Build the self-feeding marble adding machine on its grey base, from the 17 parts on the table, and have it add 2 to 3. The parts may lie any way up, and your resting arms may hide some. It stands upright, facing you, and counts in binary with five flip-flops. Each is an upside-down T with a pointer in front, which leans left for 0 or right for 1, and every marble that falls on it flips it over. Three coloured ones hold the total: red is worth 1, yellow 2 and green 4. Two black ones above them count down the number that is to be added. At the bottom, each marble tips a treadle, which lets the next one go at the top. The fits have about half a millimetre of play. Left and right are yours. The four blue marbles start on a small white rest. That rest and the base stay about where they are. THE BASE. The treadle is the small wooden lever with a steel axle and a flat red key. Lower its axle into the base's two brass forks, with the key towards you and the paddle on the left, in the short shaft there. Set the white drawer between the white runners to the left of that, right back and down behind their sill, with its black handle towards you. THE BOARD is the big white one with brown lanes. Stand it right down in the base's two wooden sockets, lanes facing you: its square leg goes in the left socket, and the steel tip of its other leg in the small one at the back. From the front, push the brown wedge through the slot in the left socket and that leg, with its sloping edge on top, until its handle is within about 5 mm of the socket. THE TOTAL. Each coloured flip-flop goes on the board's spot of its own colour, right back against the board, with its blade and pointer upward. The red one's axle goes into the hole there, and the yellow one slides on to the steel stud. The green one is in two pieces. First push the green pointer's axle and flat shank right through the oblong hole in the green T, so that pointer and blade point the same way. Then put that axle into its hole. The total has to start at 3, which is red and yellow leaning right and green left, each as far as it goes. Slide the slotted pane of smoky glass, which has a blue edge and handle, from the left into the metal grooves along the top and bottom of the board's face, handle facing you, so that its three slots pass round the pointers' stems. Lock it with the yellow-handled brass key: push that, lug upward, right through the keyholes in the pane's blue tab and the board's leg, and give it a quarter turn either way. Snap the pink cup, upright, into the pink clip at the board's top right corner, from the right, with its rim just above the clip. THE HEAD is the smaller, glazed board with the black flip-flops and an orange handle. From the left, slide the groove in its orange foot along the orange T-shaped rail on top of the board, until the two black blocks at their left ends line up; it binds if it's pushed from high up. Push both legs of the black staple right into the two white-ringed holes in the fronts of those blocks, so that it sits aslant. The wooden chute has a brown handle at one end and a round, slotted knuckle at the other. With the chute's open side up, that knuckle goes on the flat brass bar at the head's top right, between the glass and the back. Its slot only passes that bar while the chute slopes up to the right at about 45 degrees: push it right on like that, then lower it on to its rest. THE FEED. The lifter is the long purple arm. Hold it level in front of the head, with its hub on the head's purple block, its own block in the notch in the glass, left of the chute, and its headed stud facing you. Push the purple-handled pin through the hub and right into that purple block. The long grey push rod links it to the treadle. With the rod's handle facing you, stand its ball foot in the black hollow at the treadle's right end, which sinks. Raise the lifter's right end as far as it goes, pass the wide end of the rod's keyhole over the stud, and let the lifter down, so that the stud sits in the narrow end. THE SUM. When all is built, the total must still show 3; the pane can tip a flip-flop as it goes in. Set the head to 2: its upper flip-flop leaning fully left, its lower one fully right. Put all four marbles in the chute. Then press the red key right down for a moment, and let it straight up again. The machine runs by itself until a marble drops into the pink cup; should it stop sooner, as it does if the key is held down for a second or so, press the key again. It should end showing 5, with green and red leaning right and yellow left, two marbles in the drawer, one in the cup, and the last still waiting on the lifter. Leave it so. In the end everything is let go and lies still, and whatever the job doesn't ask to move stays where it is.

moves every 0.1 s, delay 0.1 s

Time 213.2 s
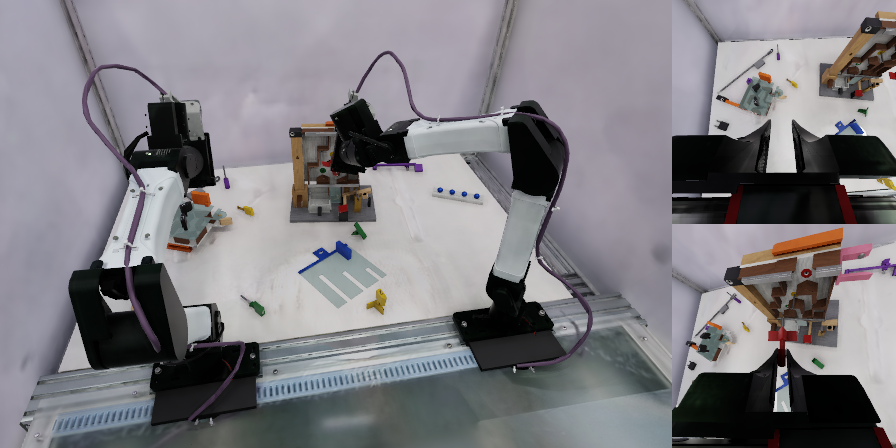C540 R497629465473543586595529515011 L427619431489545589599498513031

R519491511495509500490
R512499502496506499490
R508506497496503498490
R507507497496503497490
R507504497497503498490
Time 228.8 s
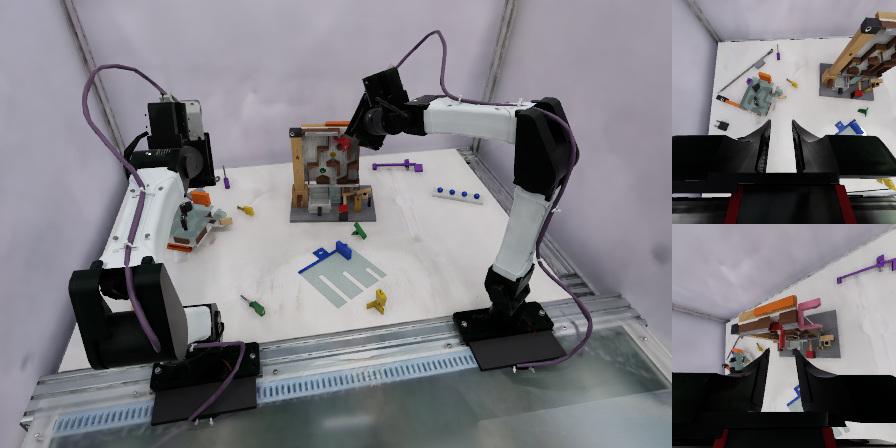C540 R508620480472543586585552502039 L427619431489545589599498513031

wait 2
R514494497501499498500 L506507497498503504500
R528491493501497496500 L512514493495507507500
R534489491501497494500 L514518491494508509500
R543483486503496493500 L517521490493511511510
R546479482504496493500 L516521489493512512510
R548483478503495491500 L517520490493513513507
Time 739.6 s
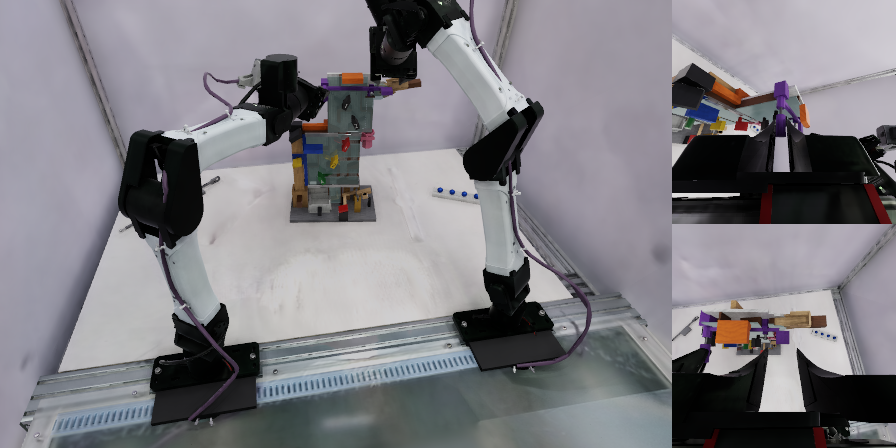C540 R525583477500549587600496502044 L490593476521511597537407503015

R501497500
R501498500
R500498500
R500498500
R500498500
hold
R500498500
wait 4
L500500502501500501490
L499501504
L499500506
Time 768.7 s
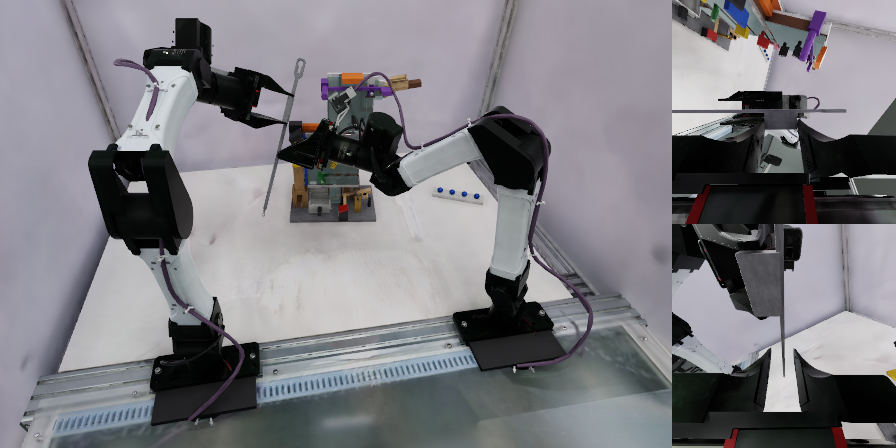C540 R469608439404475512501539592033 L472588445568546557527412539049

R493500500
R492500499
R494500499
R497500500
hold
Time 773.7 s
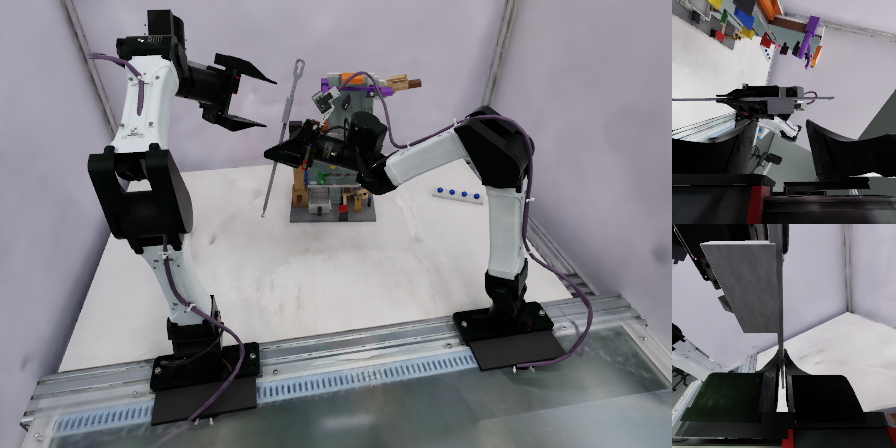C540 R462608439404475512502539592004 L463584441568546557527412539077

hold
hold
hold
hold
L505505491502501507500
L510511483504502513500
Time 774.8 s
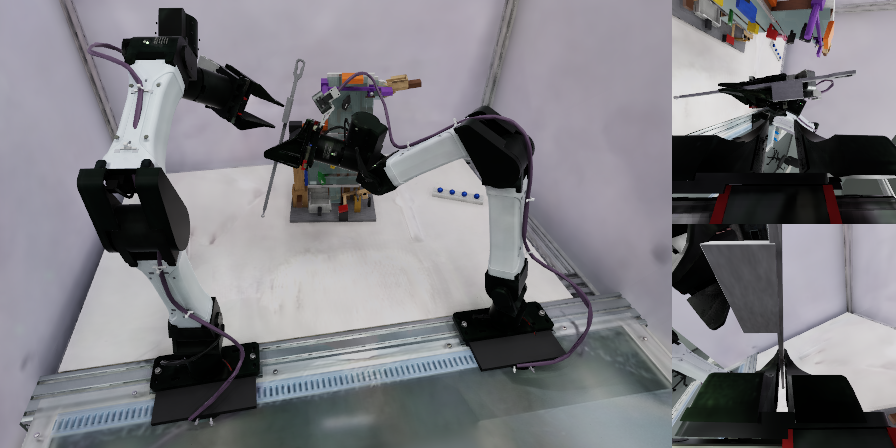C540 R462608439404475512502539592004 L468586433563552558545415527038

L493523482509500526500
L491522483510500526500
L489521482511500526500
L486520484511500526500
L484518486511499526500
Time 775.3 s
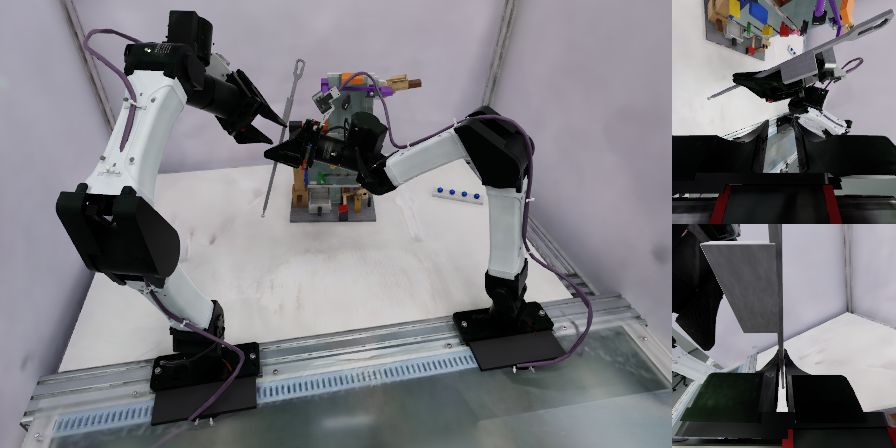C540 R462608439404475512502539592004 L469591423550559563569429512038

L484514492512499526500
L484513497513499526500
L484509504514499525500
L484506509515498525500
L487499518516498524500
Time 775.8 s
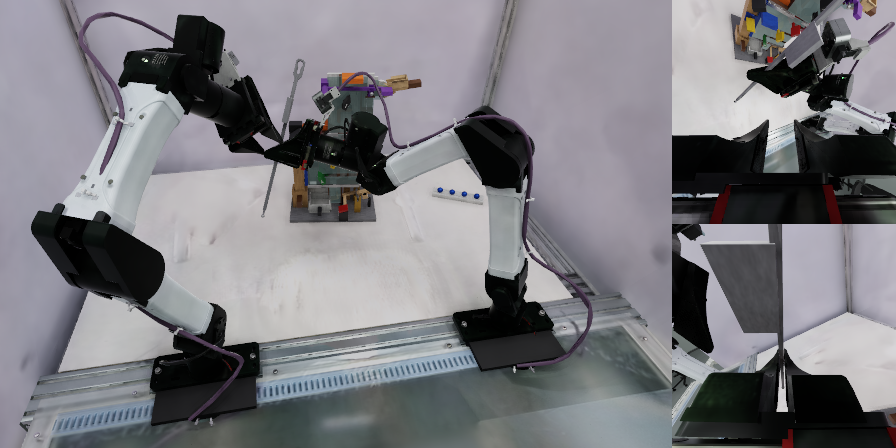C540 R462608439404475512502539592004 L467593419538561569585447500038

L490494523517498524500
L492491527517497524500
L494488530518497523500
L497485531518496523500
L498482531519496522500
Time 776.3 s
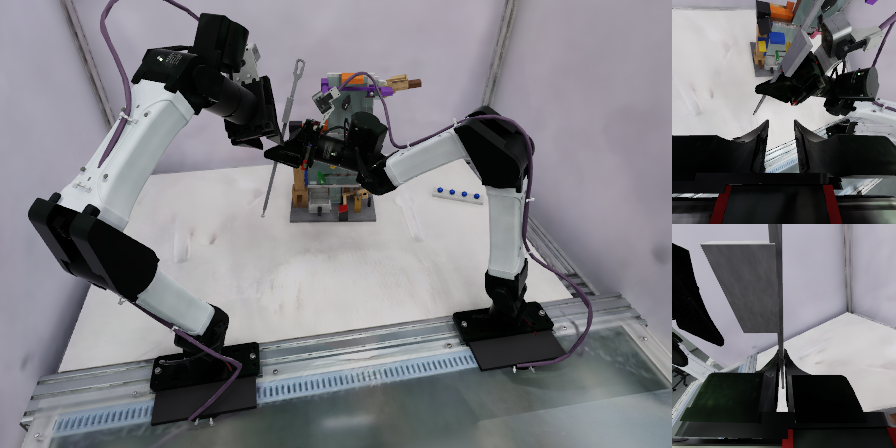C540 R462608439404475512502539592004 L467594424527559576595472489038

L500479529519495521500
L500479528519495520500
L500479525517494518500
L501479522516494516500
L501479519515493514500
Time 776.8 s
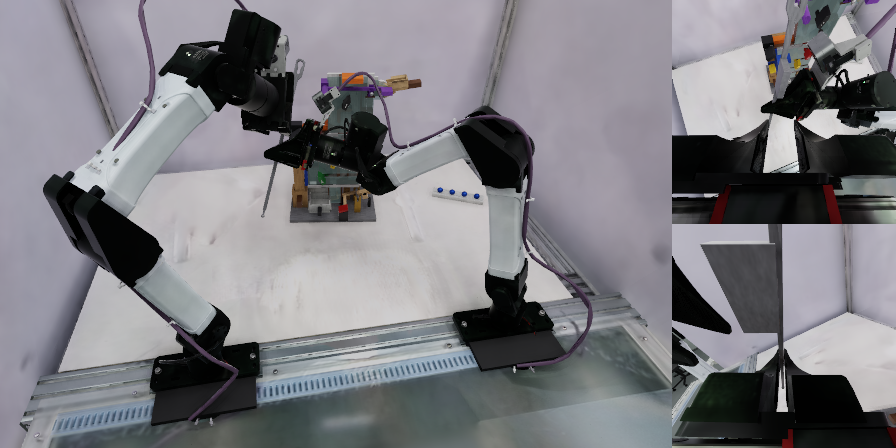C540 R462608439404475512502539592004 L470591431516553584598498483038

L501480516514493513500
L500482513513493511500
L499483512511493509500
L498485510510493507500
L498486508509494506500
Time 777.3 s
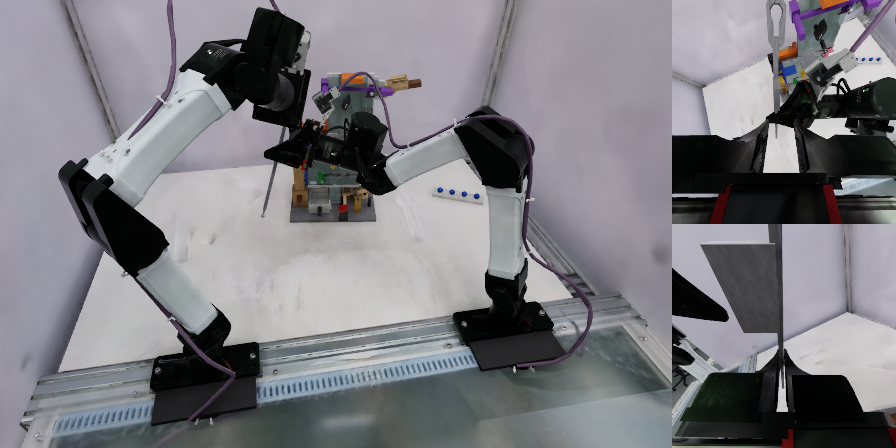C540 R462608439404475512502539592004 L473588434508546588597515483038

L499488507509494506500
L500488506509494506500
L499490506508494504500
L498491505506494502500
L496492505505494501500
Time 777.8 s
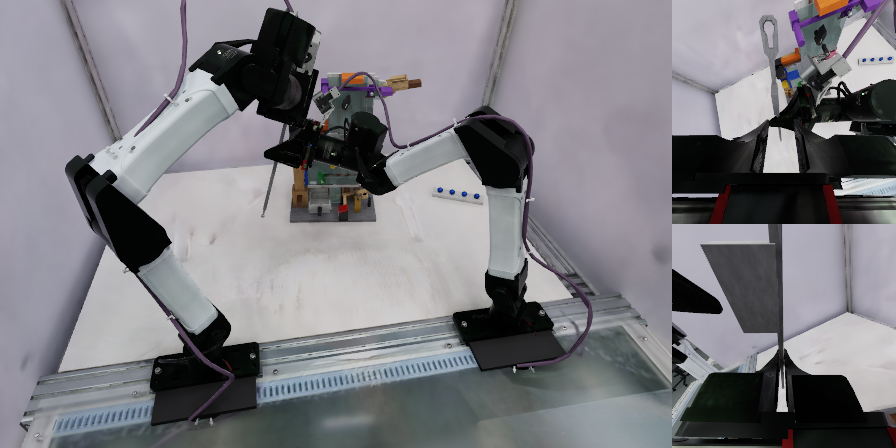C540 R462608439404475512502539592004 L474586435504542591596523485038

L496493504505495500500
L497493504505495500500
L497493503505495500500
L497494503504496500500
L498497502502497499500
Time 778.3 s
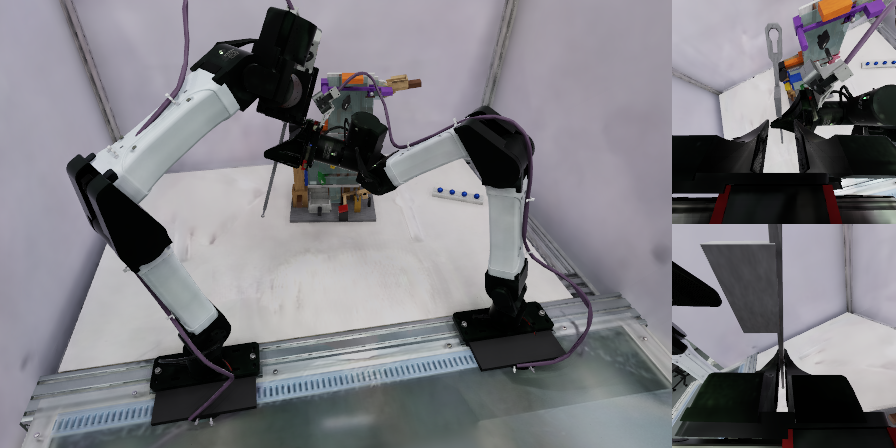C540 R462608439404475512502539592004 L474585436502540592596524487038

L498499501
hold
hold
hold
hold
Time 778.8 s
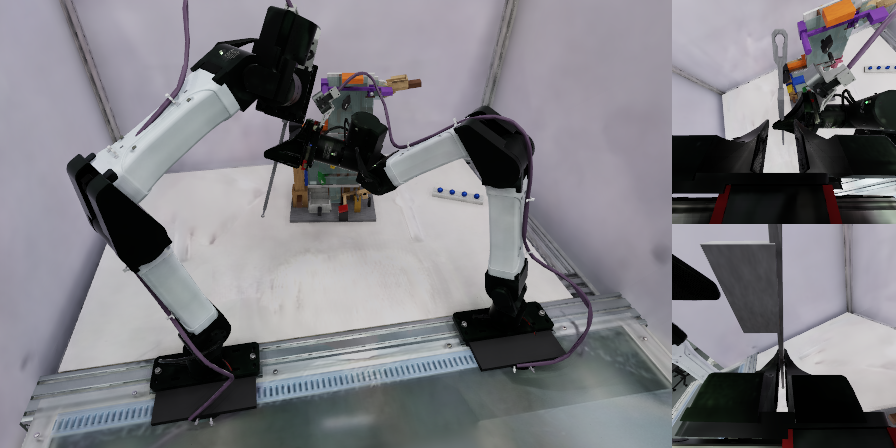C540 R462608439404475512502539592004 L474584436500538592596524490038

hold
hold
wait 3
L499503502
L498505505
L499505505
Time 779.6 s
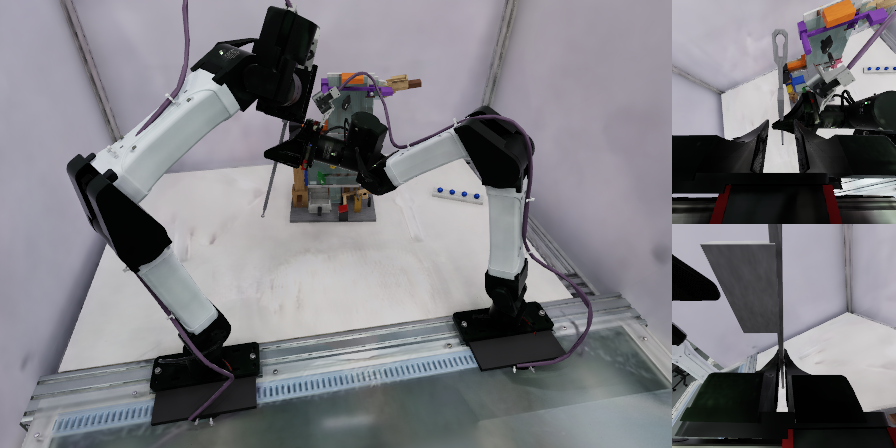C540 R462608439404475512502539592004 L474584436500538592597523490038

L499507506
L500508507
L501507506
L501504504
L501501502
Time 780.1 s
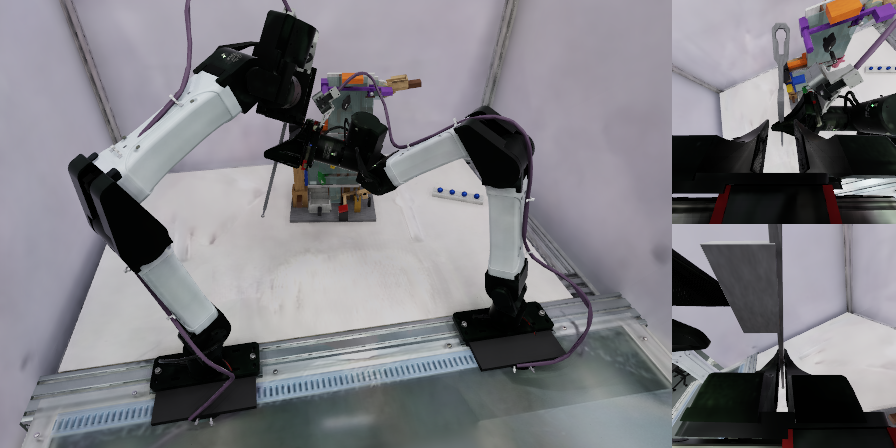C540 R462608439404475512502539592004 L473586438500539592597523490038

hold
hold
hold
hold
L499498499
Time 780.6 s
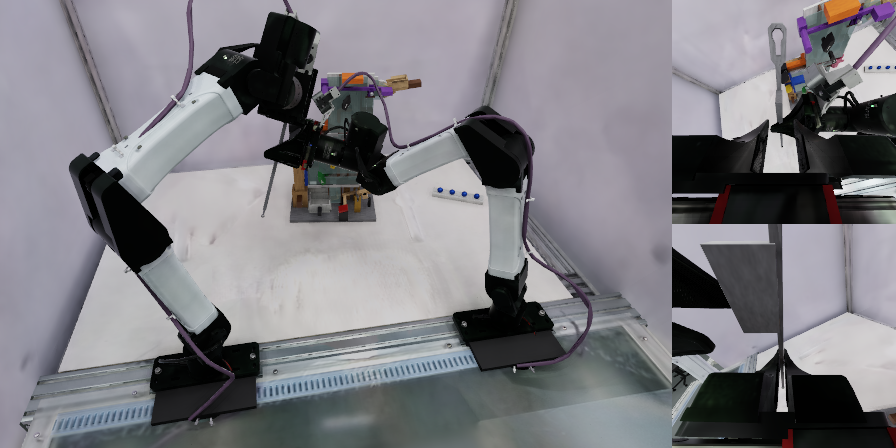C540 R462608439404475512502539592004 L474587439501539592597523489038

L499498499
L499498499
L499498499
L499498499
L499499499
hold
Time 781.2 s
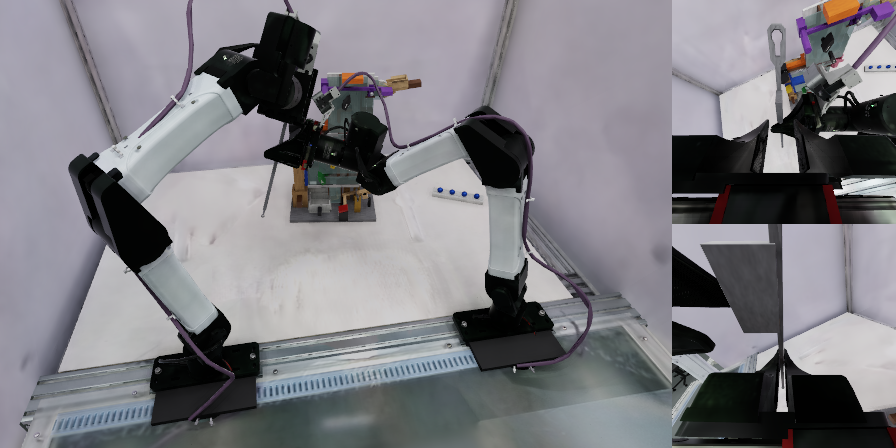C540 R462608439404475512502539592004 L474586439501539592597524489038

hold
hold
L500502502
L500504504
L500505506
L501506507
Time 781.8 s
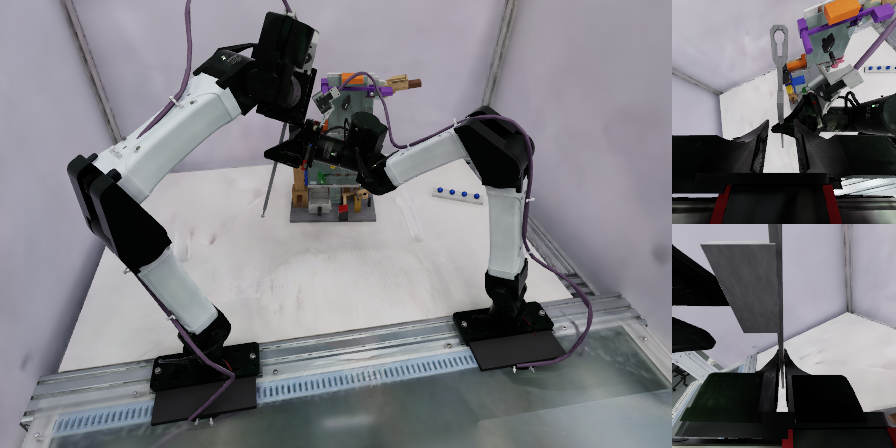C540 R462608439404475512502539592004 L473587439501539592597523490038

L501503505
L502502503
L502501502
L502501502
L502501501
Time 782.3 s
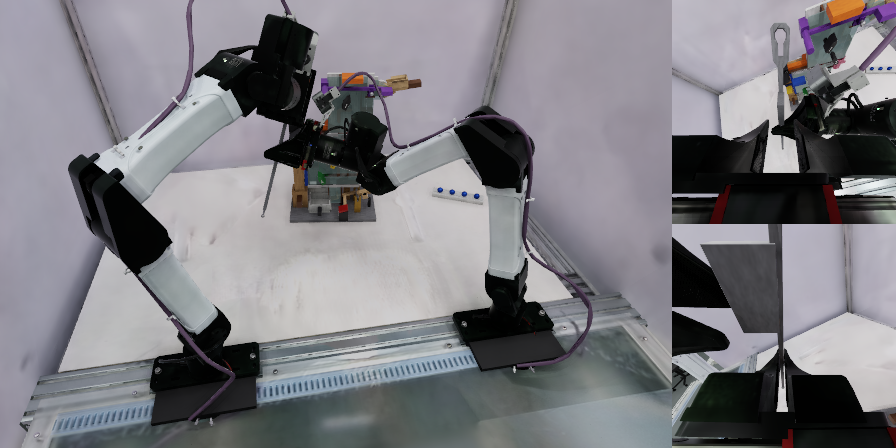C540 R462608439404475512502539592004 L473587440501538592597523490038

L502502501
L501502501
L501502501
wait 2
L501503504
L500505507
L500506508
L501507509
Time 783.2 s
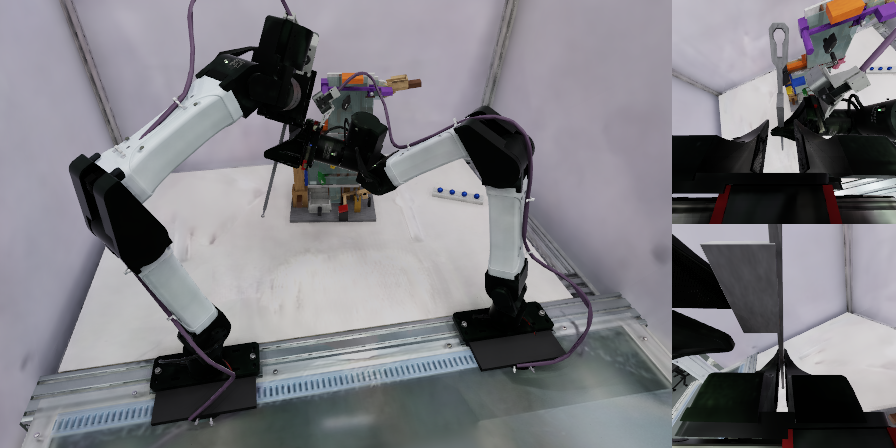C540 R462608439404475512502539592004 L473588441501538592597523489038

L502507509
L502506508
L502506507
L503505507
L503505506
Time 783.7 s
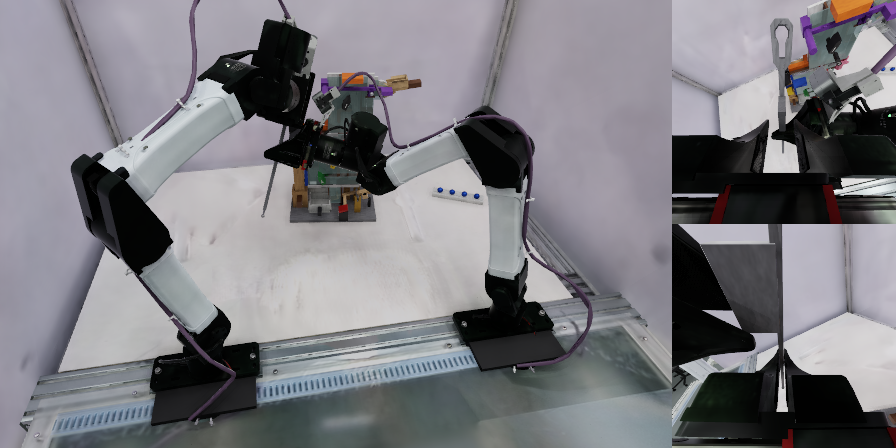C540 R462608439404475512502539592004 L472590443501538592597523489038

L503505505
L502504504
L502504503
L502504503
L502504502
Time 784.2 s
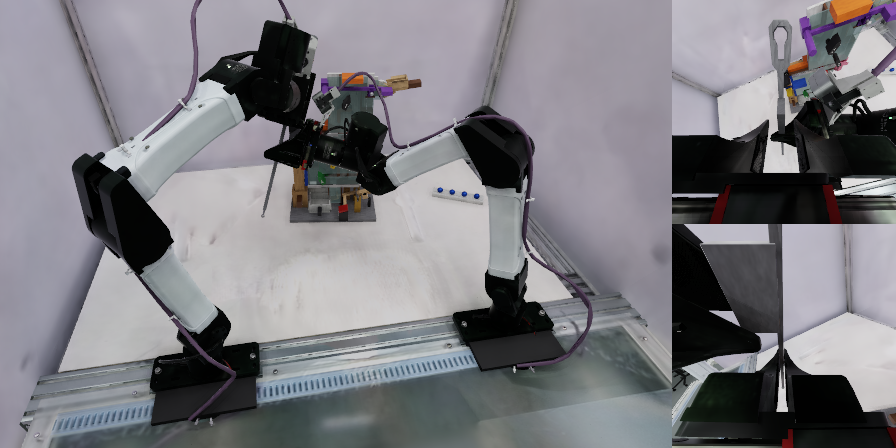C540 R462608439404475512502539592004 L473590444501538592597523489038

L501503502
hold
hold
L500499499500500500462
L500499499500500501462
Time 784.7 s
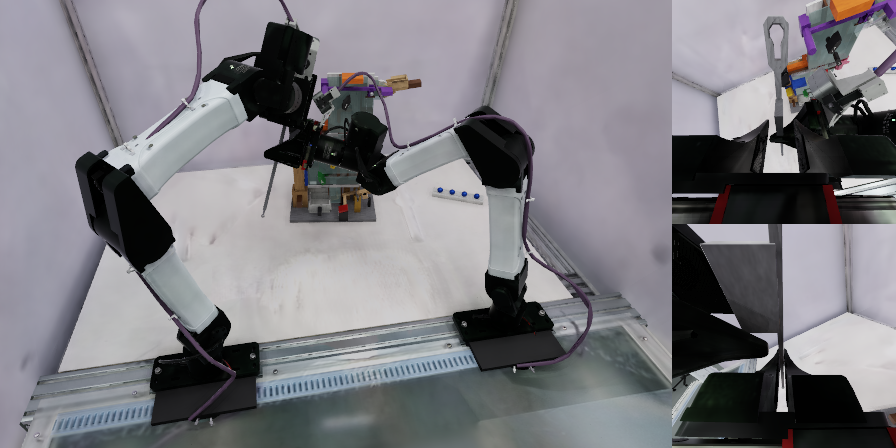C540 R462608439404475512502539592004 L473591445501539592597523489031

L500499499500500501476
L501500499500500500491
L501499499500500500491
L500500500500500500491
R500500500500500500530
R500500500500500500530
R500500500500500500526
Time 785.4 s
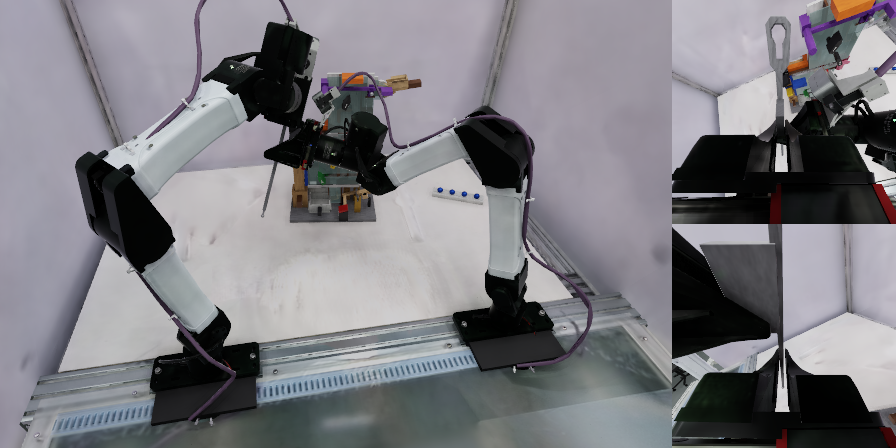C540 R462608439404475512502539592031 L473591445501539592597524489010

hold
hold
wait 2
R510495499501499502500
R517492497502499503500
R522488496502498503500
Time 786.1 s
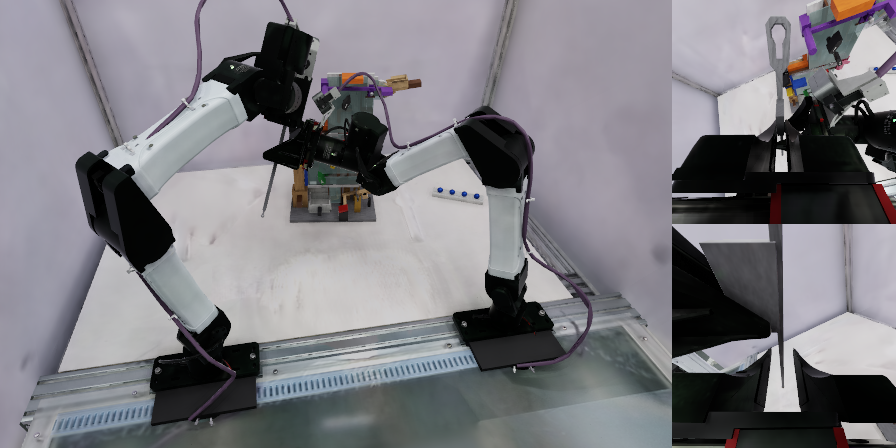C540 R463609438404476512502539592033 L473591445501539592597524489010

R522485497502499504500
R519486497502499504500
R516493497
R511499498499499501500
R508503500
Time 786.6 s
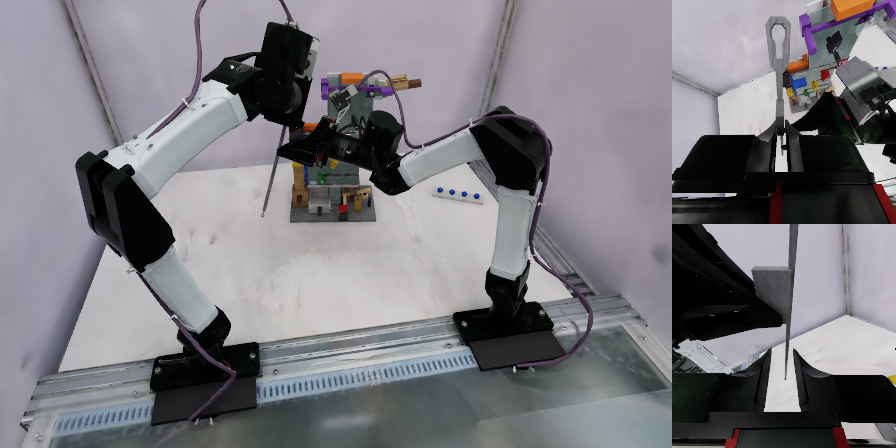C540 R470606438405472511500538593033 L473591445501539592597524489010

R506504502499500499500
R506505503500501498500
R506505504
R505504503
R503504502
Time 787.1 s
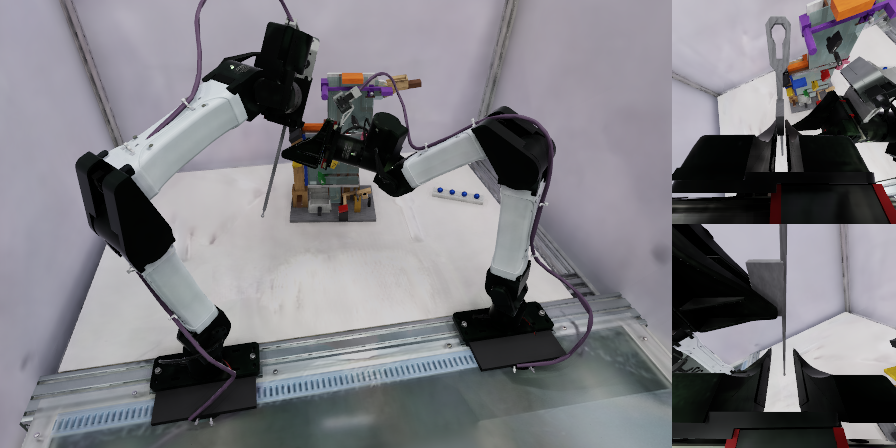C540 R472607438404474512501539592033 L473591445501539592597524489010

R501503501
R501502501
hold
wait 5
R512503492499500498500
R524505483498500496500
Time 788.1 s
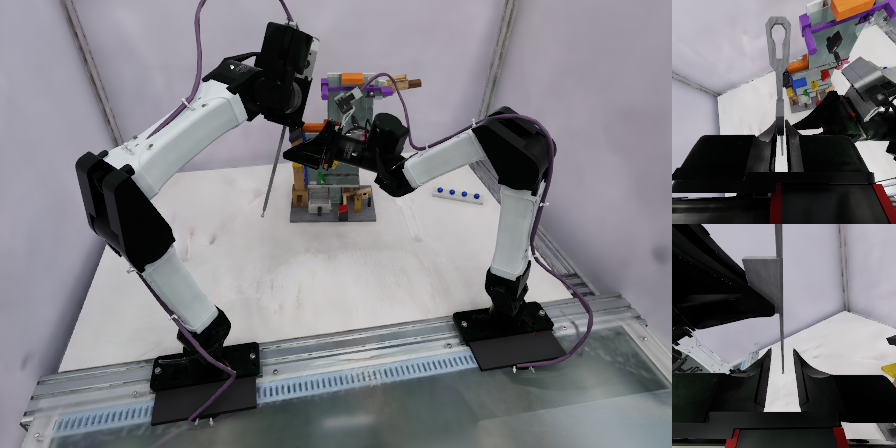C540 R473608438404475512501539592033 L473591445501539592597524489010

R528505480498500495500
R531506481499500495500
R531513484498501494500
R531526486496501492500
R528536494493501489500 L509502507503499500491
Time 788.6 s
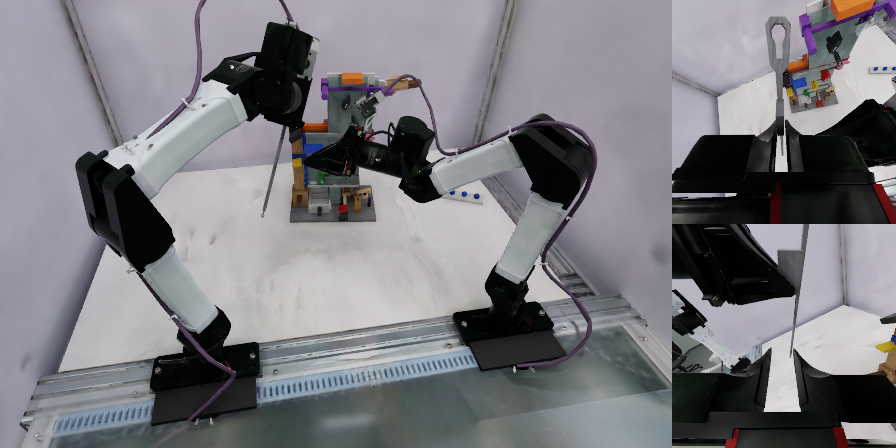C540 R485609431403478513504539592033 L473591445501539592597524489010

R525539503491500487500 L518503514505499500491
R523544509489500486500 L526506522508499500491
R515537507491500488500 L521506518506499500491
R509533504491498490500 L523506521508498499491
R505527504492498491500 L525502524511497497491
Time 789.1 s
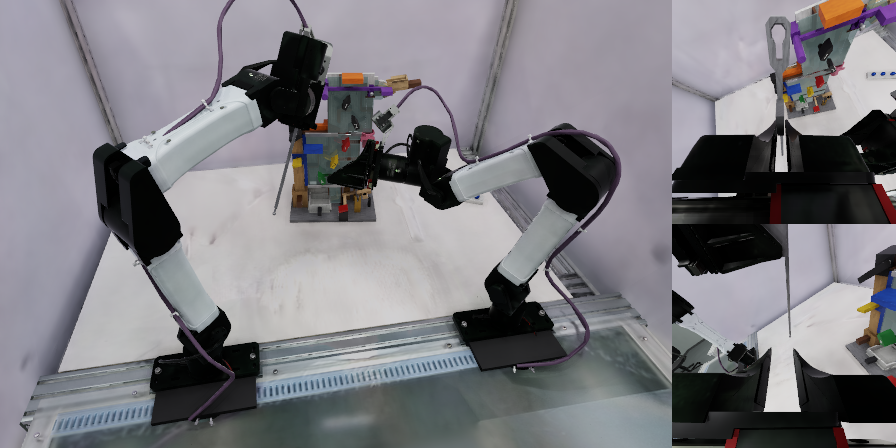C540 R495620433402492518512546588033 L479594450501535594596524490010

R505526507491498492500 L532502528514497495491
R504523507493499493500 L526503522511498496491
R503526508492499493500 L527504522512498495491
R503530509491499492500 L528502521513497494491
R504533511490499491500 L532502522515497493491
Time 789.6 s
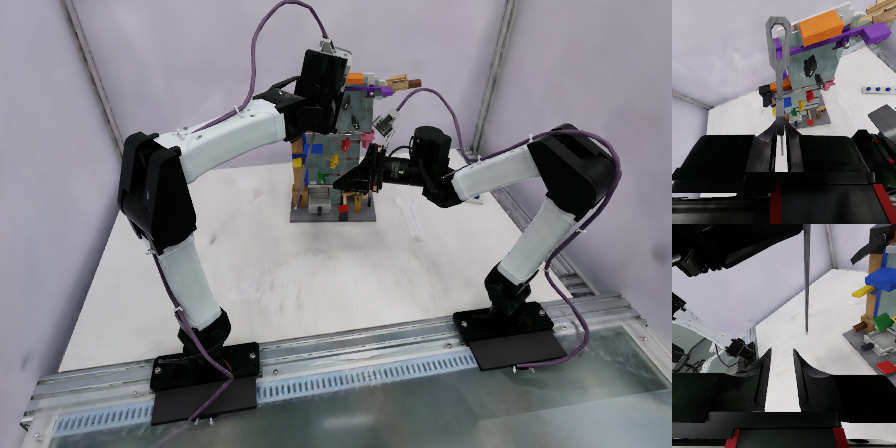C540 R498626436402499518515550585033 L490598459501524597597522494010

R510537518486500490500 L536509521515497492491
R515537523484499490500 L536513519515496491491
R514531521485499491500 L528507514514496491491
R515530519483499492500 L525503510514496490491
R517530515482498493500 L521501507513496490491
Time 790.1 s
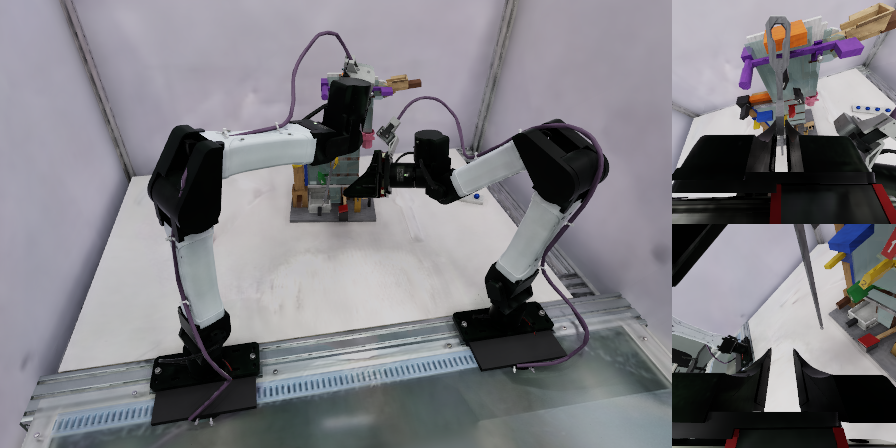C540 R505636444403512521524560576033 L502606465500512599598517498010

R516529513483497493500 L517501505512497490491
R521532514479498494500 L517506503511497491491
R524532511477498495500 L516510501510497492491
R520526507480498496500 L513507500508497493491
R523526506478499498500 L515499503508498492491
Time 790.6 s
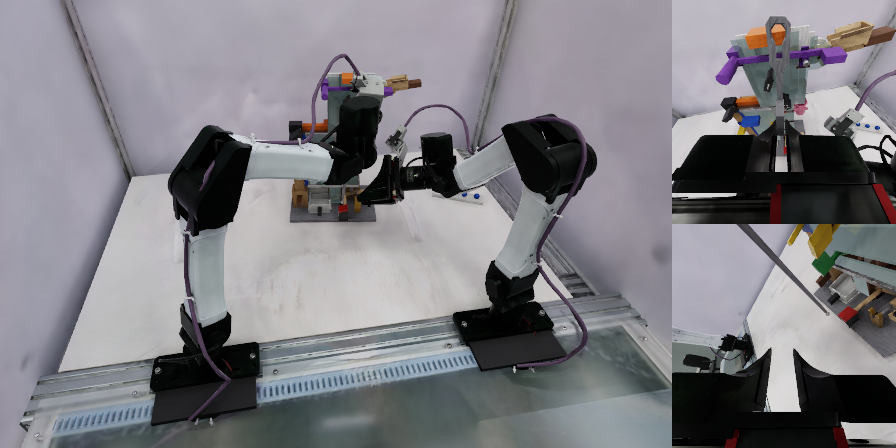C540 R514646451405523520530572562033 L509609468498500600600508502010

R523524505477498499500 L516491507509498491491
R518519503481497500500 L513489506508499492491
R519518503480498501500 L511489508506499494491
R517514499481498503500 L508487508504500495491
R516512499482498504500 L507486509504500495491
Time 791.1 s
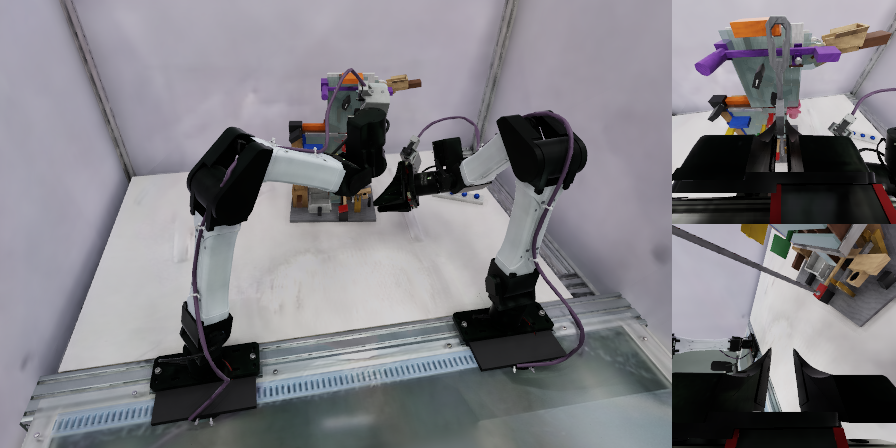C540 R523653454406529518534583544033 L513611470495494600600502505010

R514511500484498503500 L505489508503500496491
R510508499485498503500 L504493506502501497491
R507505498487498504500 L504495503
R507504498488498504500 L504494502
R507505498488498504500 L504493502
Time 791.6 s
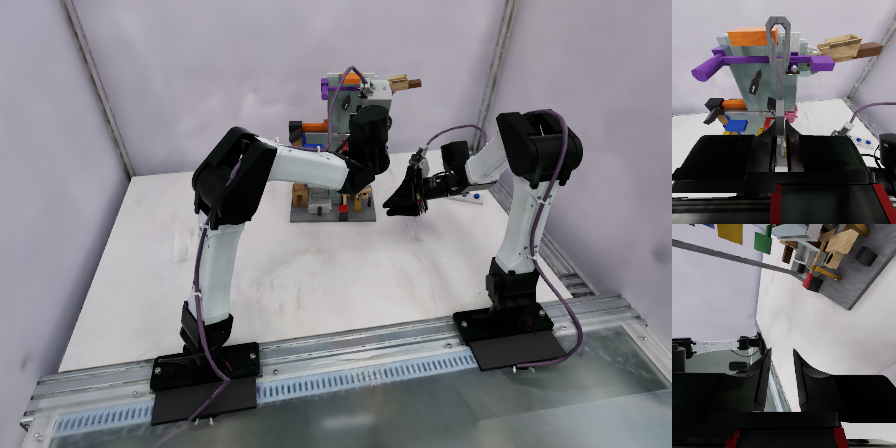C540 R530656456406529516533589531033 L514610471495492600600500506010

R506505498488499504500 L504493502
R506504498488499504500 L503494502
R506504498489499504500 L503496502
R503503497490498504500 L502499501
R500503497491498503500
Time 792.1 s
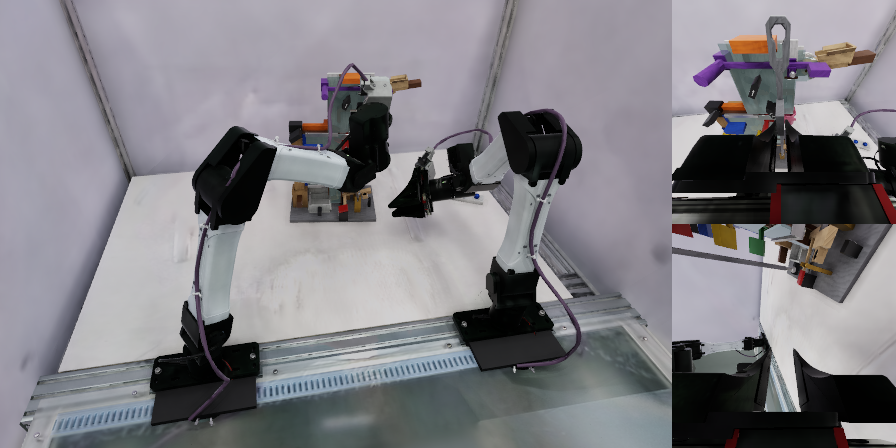C540 R533657456406529517532591525033 L515608472495491599600499505010

R498502497492497503500
R497501498493497503500
R497501498493497503500
R497501499494497503500
R498501498495498503500
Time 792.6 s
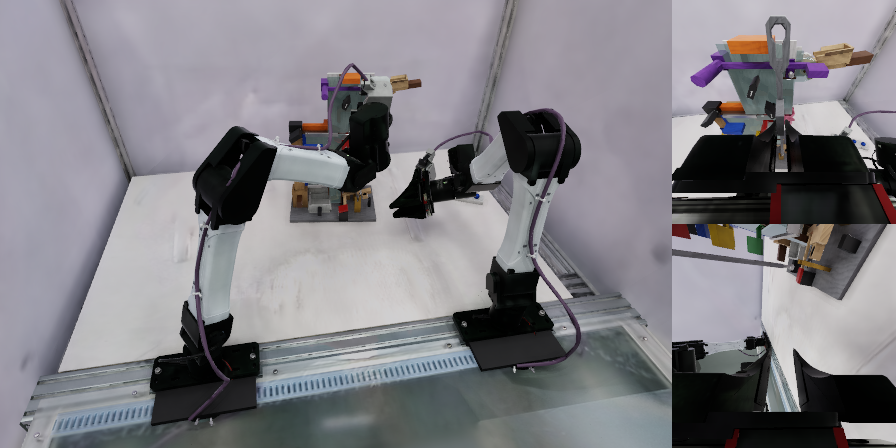C540 R533658456405528515531593522033 L515608472496491600600498504010

R498500497496498502500
R499499498
hold
hold
hold
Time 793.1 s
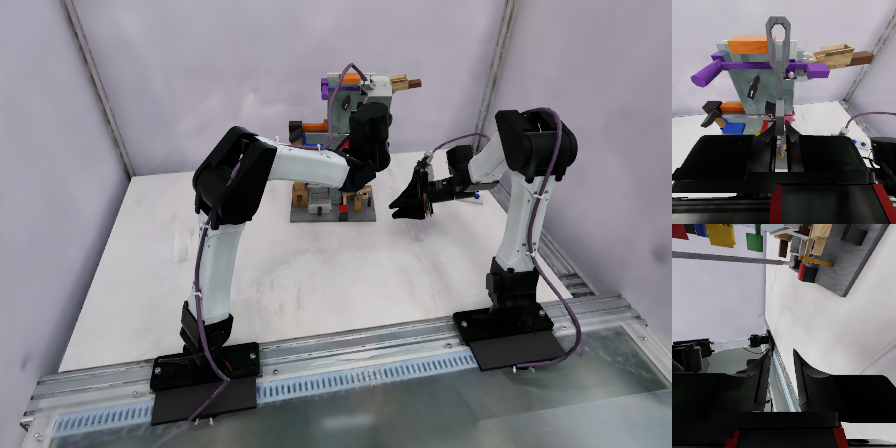C540 R533658456404527512529594519033 L515608472496491600600498504010

R506502502496502501500 L505504507499500501491
R511503503491503503500 L511506515498501501491
R516503505487504505500 L512504518499501501491
R518503506485505505500 L509501516500500501491
R520502510484505507500 L505501508
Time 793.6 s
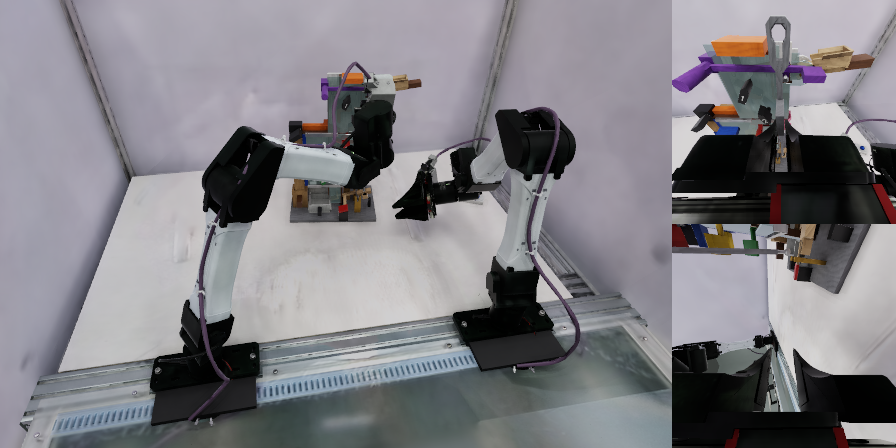C540 R537659458404525513526596508033 L518609477495491599600497504010

R521502514482506509500 L503498503
R509504524484506508500 L501498500
R495507530486505506500
R486504530491503504500
R479498529497502503500
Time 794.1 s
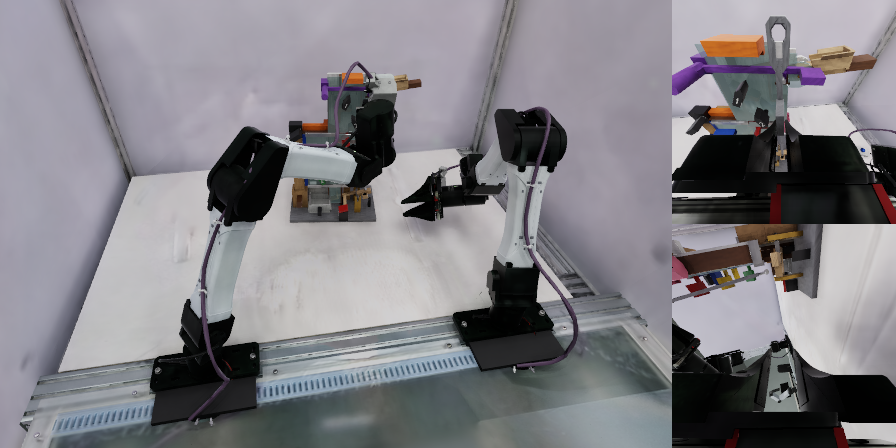C540 R541663465404521516519597486033 L518609478495490599600497504010

R479493526501502503500
R480493524502503502500
R482495522503504501500
R485496520503504500500
R487496518503504500500
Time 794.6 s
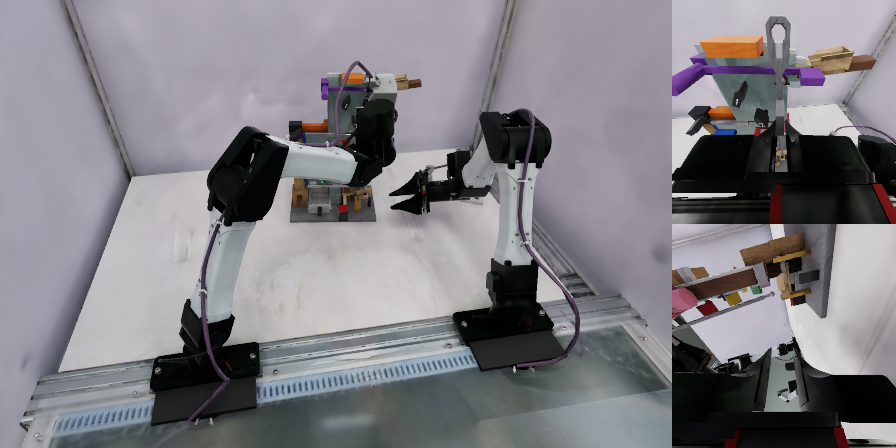C540 R534662472402517514514597482033 L518609478495491599600497504010

R489495516503504500500
R490495514504504500500
R490495512504504500500
R490495511504504500500
R490496511504504499500
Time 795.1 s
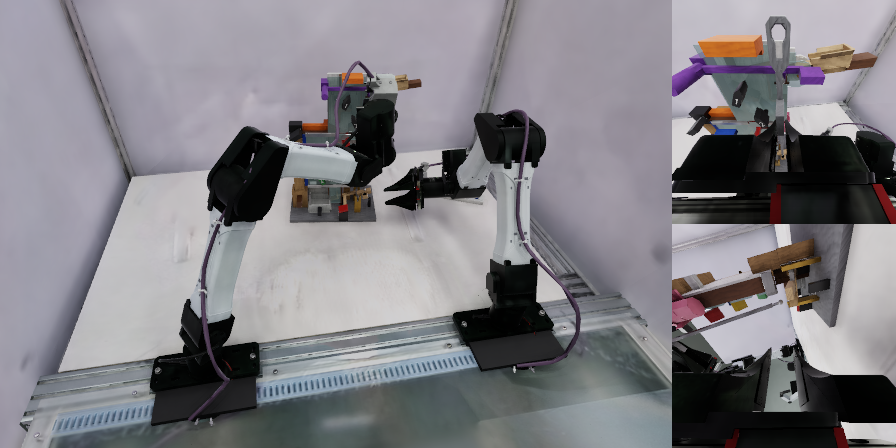C540 R531660474402515514512597481033 L518609478496491599600498504010

R493498510504504499500
R495499510504504499500
R497501509504504498500
R497501509504504498500
R497501508504504498500
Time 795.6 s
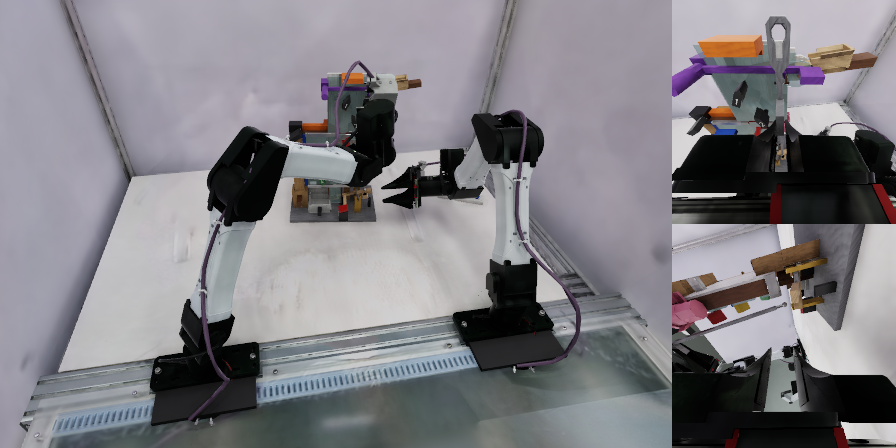C540 R530659475402514514511598481033 L518609478496491599600498504010

R497501508504504498500
R498501506503504498500
R498501504502503499500
R499500503
hold
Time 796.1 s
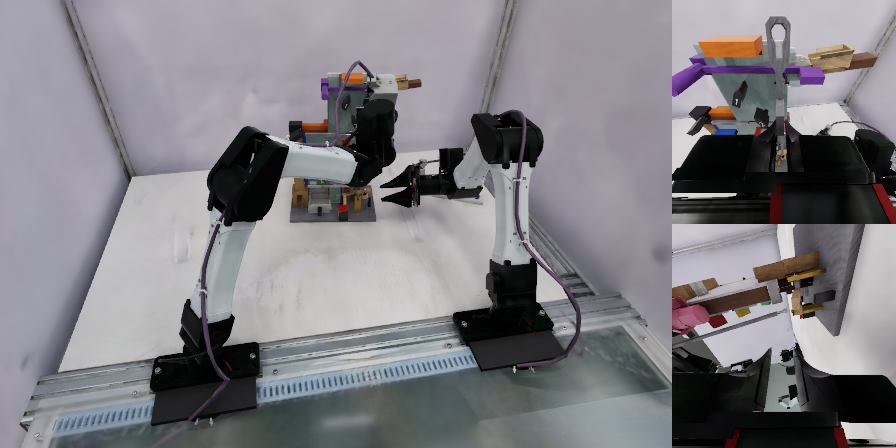C540 R529659477403515518512598483033 L518609478496491599600498504010

hold
R500501498
R500502497
R500502497
R500502497
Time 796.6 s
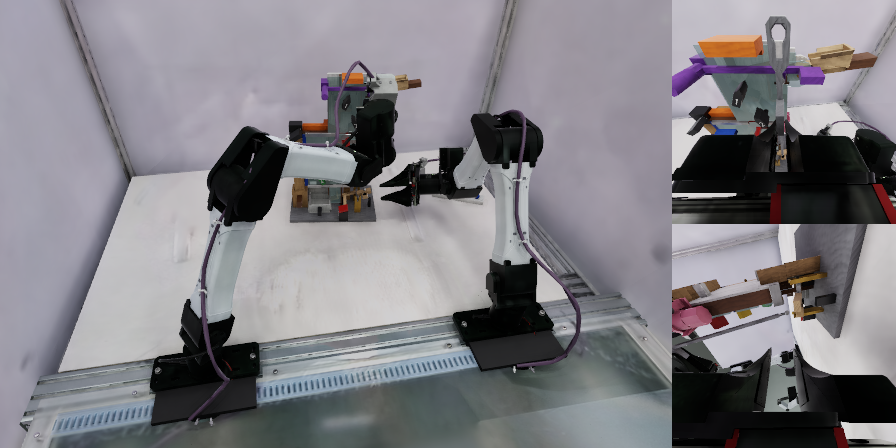C540 R529659477403515519512598484033 L518609478496491599600498504010

R501502497
R501502497
R500501498
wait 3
L500499501
L500498501499501499491
L500498502
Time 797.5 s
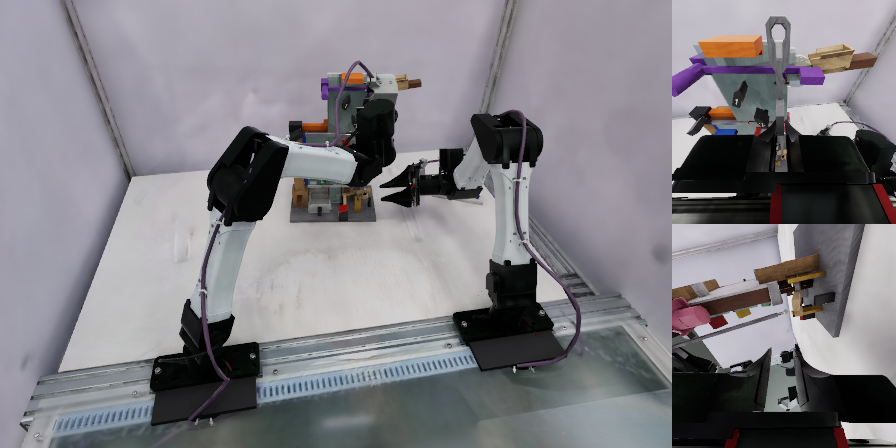C540 R529659477403515519512598484033 L518608478496491599600498504010

hold
hold
L499502501
L499502501
L498501501
